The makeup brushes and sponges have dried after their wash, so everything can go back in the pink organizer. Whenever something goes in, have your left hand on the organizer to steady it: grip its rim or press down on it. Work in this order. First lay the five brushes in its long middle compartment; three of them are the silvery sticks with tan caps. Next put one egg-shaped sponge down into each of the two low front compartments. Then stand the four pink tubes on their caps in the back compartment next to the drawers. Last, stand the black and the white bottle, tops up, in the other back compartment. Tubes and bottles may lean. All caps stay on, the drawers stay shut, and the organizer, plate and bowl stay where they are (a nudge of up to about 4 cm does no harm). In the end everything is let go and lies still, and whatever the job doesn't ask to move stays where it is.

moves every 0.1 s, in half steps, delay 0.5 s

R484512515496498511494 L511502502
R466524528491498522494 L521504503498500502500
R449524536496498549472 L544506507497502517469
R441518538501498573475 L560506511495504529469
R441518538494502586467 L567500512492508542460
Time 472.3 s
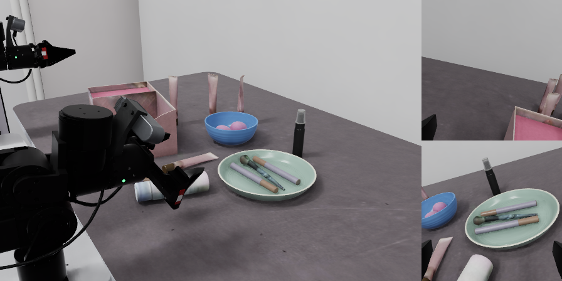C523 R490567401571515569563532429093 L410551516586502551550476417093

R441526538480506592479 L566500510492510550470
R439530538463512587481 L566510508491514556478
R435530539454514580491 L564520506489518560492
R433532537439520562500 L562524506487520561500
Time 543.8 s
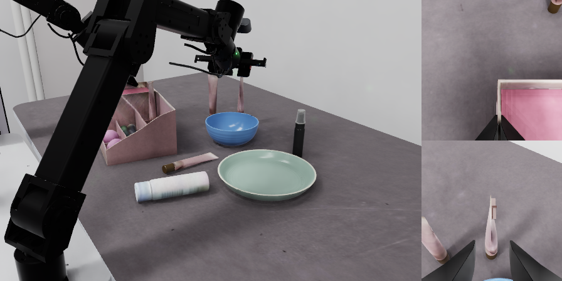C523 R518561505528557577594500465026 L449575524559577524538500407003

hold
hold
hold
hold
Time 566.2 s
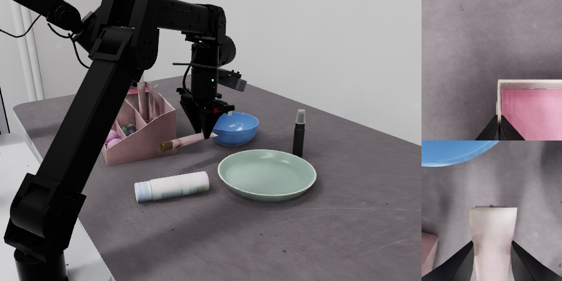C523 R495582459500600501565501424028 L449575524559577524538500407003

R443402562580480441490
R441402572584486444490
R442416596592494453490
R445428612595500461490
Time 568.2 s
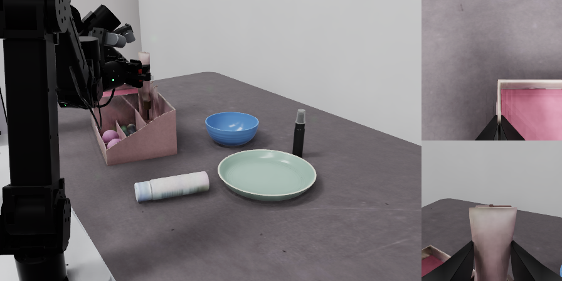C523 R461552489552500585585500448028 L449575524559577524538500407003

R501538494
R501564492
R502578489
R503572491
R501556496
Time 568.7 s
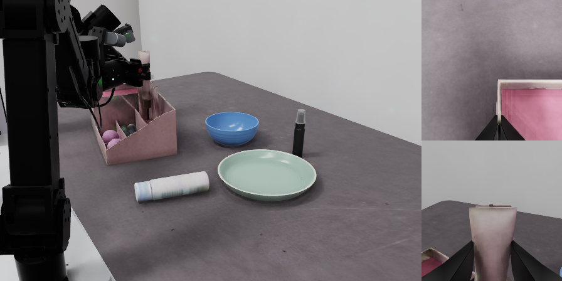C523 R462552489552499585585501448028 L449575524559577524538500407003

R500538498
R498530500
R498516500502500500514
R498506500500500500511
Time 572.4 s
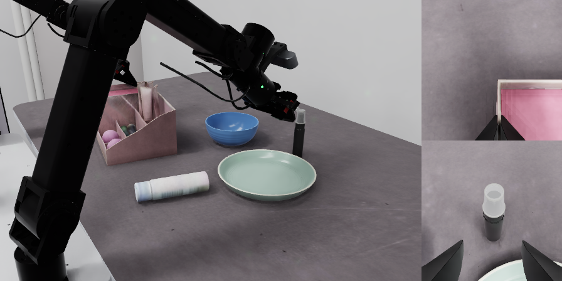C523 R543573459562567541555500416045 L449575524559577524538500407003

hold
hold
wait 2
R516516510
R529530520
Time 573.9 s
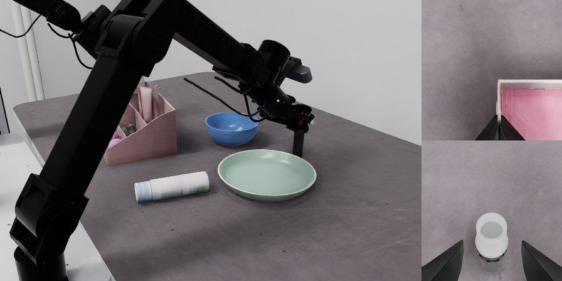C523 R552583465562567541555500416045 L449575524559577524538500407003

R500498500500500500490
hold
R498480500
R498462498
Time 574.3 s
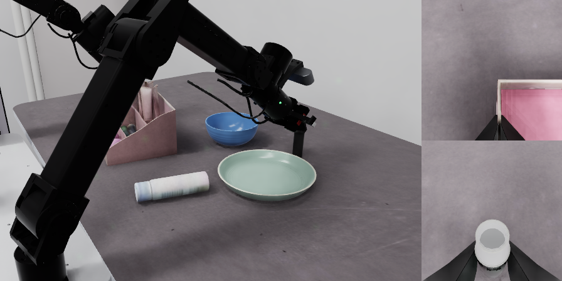C523 R553583466562567541555500416023 L449575524559577524538500407003

R465440483
R432424470
R400426457502498498490
R385438450502496500490
R380444446500496500490
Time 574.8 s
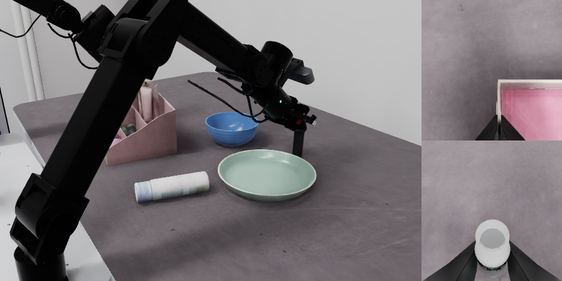C523 R553582466562567541555500416023 L449575524559577524538500407003

R381442450500496500490
R373446464500496500490
R368452472500496502490
R365460491500496502490
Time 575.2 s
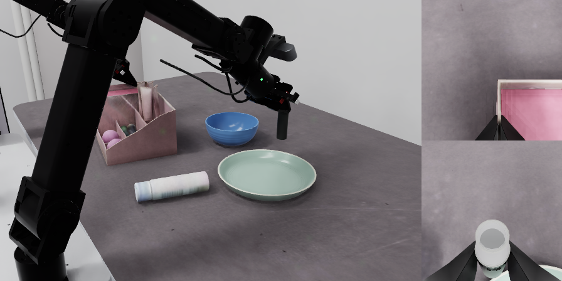C523 R539569460561566543557500418023 L449575524559577524538500407003

R365464503500498502490
R369476529498498502490
R376484546498500502490
R403498578502502500490
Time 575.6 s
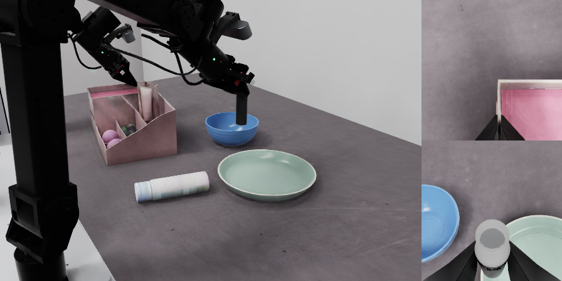C523 R515557452559566546561501421023 L449575524559577524538500407003

R424514597502502500490
R448534595
R460544581
R485546545
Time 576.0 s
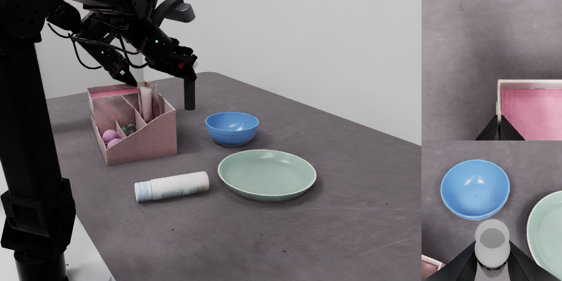C523 R488550457555567550566501425023 L449575524559577524538500407003

R499542516504504497490
R506520501504504497490
R508506499
R508498497
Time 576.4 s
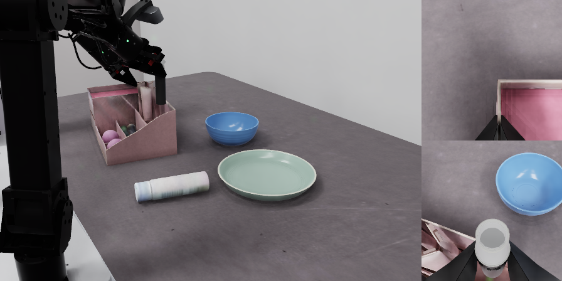C523 R473555476554567551568501426023 L449575524559577524538500407003

R505498495
R503500495
R505500495
R503498495
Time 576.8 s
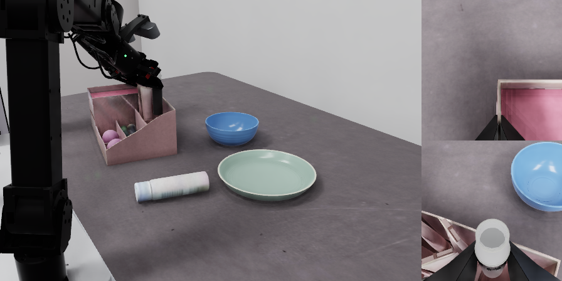C523 R471562480554567551567502426023 L449575524559577524538500407003

R502498498
hold
hold
hold
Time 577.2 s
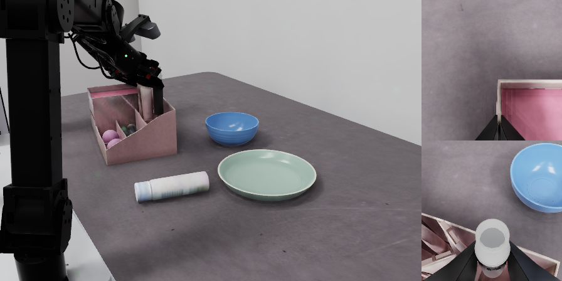C523 R471562480554567551567502426023 L449575524559577524538500407003

hold
hold
hold
R498518500
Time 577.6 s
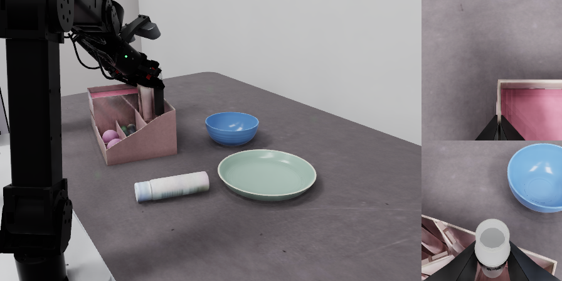C523 R472562480555566550566501425023 L449575524559577524538500407003

R498536502
R497560505
R497576507
R497570505
R499556506
R499538508
R499532504
R500516502500500500514
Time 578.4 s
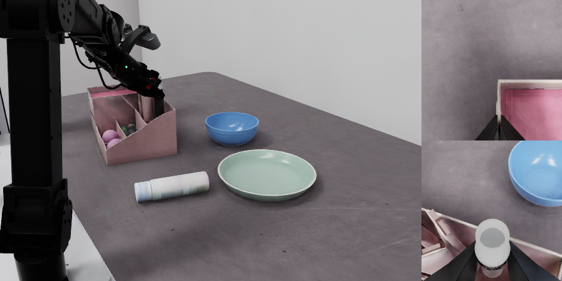C523 R471568480555566550566502425023 L449575524559577524538500407003

R500506502500500500509
R500502502500500500505
R500504500
R498504500
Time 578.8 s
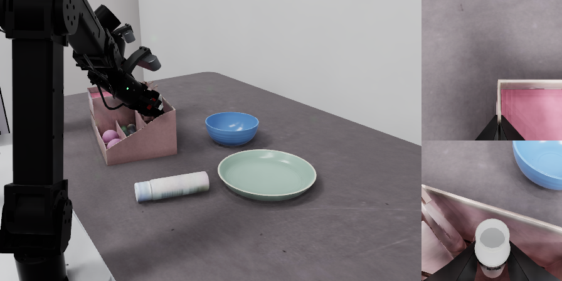C523 R471580480555566550566501425023 L449575524559577524538500407003

R498504500
R500504500
R500504500
hold
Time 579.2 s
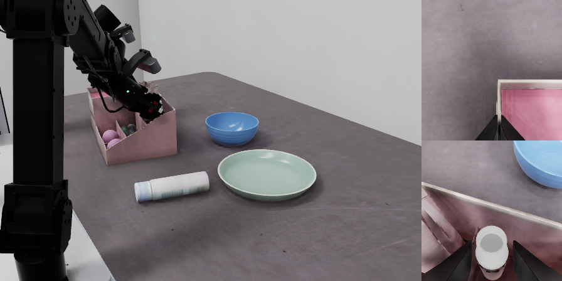C523 R471581480556566551566502425031 L449575524559577524538500407003

hold
R488488490
R476476479
R471460444484486488508
R476454411468472477508
R490470402445450462515
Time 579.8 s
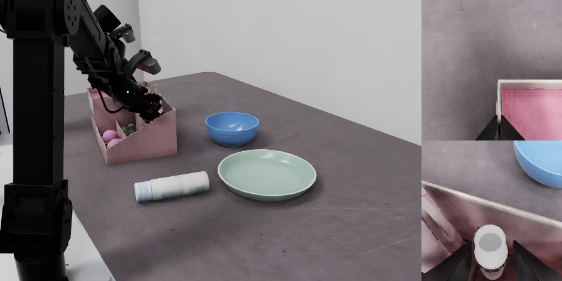C523 R471581480556566550566502425031 L449575524559577524538500407003

R500486413430436454511
R504500422421426450514
R502504427419422450509
R503506429420420454509
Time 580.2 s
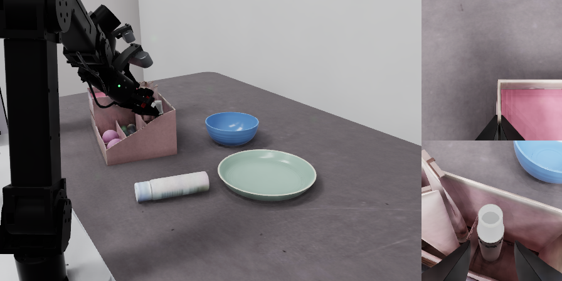C523 R467576474555567550570496429036 L449575524559577524538500407003

R503508429420418456505
R503510429423416460500
R501512431423416462500
R501516433421414464500
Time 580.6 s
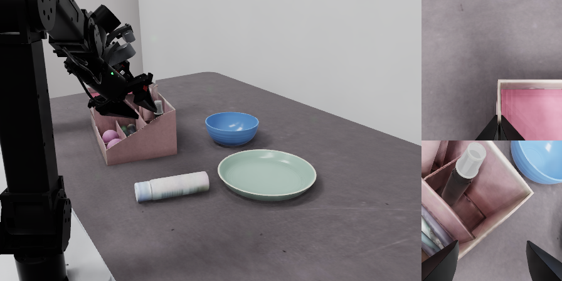C523 R466572458555572543584453471054 L449575524559577524538500407003

R501518433420414466500
R499522431420412468500
R499524431421412472500
R500534423423414476500
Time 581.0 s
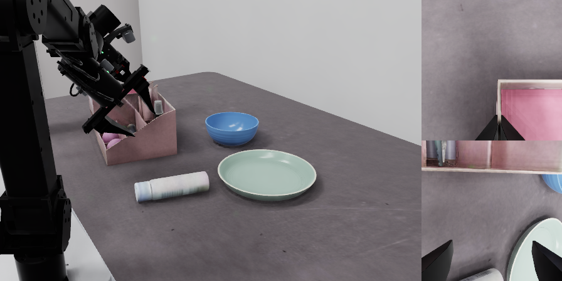C523 R466574445555576535565435540061 L449575524559577524538500407003

R500542413426416477500
R500538423449442486500
R501528441470468493500
R499516470489486498500
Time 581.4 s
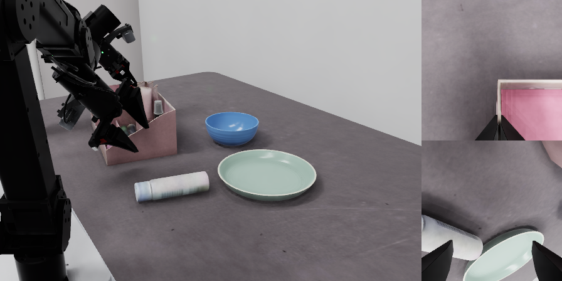C523 R467577433555580526517459590061 L449575524559577524538500407003

R498508486496494501500
R497502496
R497502496
R497502494
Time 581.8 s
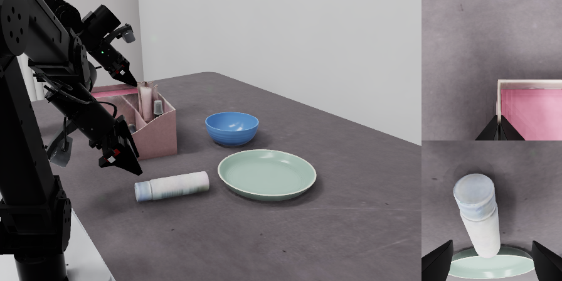C523 R467583418555581518474496596061 L449575524559577524538500407003

R497502494
R497504494
R497504496
hold
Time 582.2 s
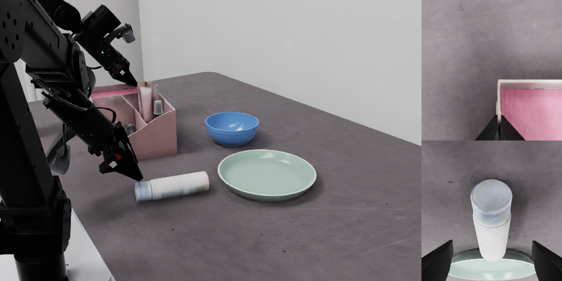C523 R468584416555581519470499595061 L449575524559577524538500407003

hold
hold
R513518504
R528534510
R537546518
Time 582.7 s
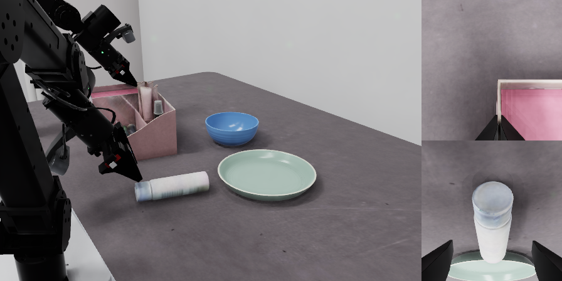C523 R467585416555582518470499595061 L449575524559577524538500407003

R538550522
R530542522
R523530519
R510512513502498500467
R501502508502498500467
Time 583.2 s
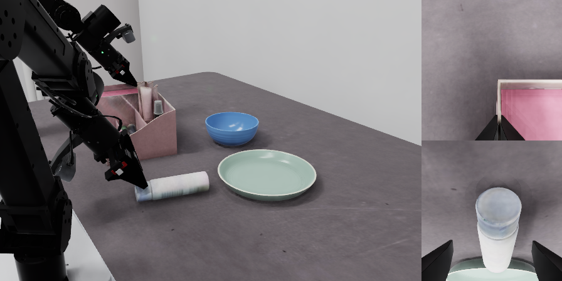C523 R471589416555582517470500596061 L449575524559577524538500407003

R499498504502498500480
R501498504502498500490
R501498504502500500490
R501498504502500500490
